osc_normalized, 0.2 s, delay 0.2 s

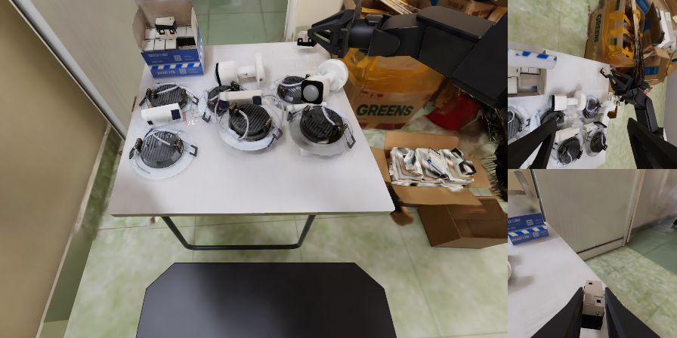R 777 -118 57, 49 85 -20, 86 -50 1, 22. L 673 153 263, 44 -56 -71, 10 -75 65, 74. Base. Camera 217 25 360, 50 0 -87, 0 -100 0

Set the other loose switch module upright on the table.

[0.008, -0.010, 0.003, -0.005, -0.119, 0.009, 1.00, 0.000, 0.000, 0.000, 0.000, 0.000, 0.000, -0.48, 0.000, 0.000, 0.000]
